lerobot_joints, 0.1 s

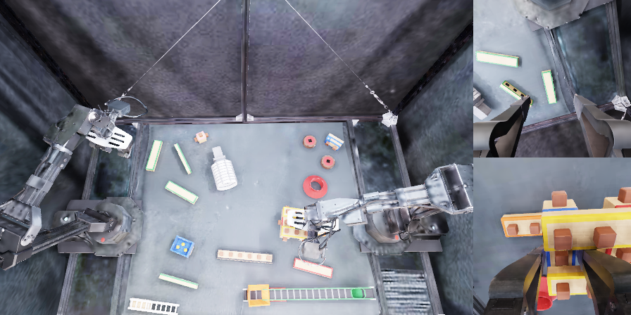R joints 3 -8 40 0 58 -78, -12 -194 78, 0 0 -100, 14 99 0, 31. L joints 69 -29 27 0 91 -2, 189 402 236, 0 0 -100, 34 94 0, 56. Camera -188 18 1056, 40 2 -92, 0 -100 -2
{"right_j1.pos": 2.7, "right_j2.pos": -8.5, "right_j3.pos": 39.8, "right_j4.pos": -0.3, "right_j5.pos": 57.7, "right_j6.pos": -78.3, "right_grip.pos": 52, "left_j1.pos": 69.1, "left_j2.pos": -28.7, "left_j3.pos": 27.1, "left_j4.pos": 0.3, "left_j5.pos": 91.2, "left_j6.pos": -1.6, "left_grip.pos": 95}

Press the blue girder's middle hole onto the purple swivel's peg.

{"right_j1.pos": 2.6, "right_j2.pos": -8.3, "right_j3.pos": 40.1, "right_j4.pos": -0.2, "right_j5.pos": 57.3, "right_j6.pos": -78.2, "right_grip.pos": 0, "left_j1.pos": 69.1, "left_j2.pos": -28.7, "left_j3.pos": 27.1, "left_j4.pos": 0.3, "left_j5.pos": 91.2, "left_j6.pos": -1.6, "left_grip.pos": 95}
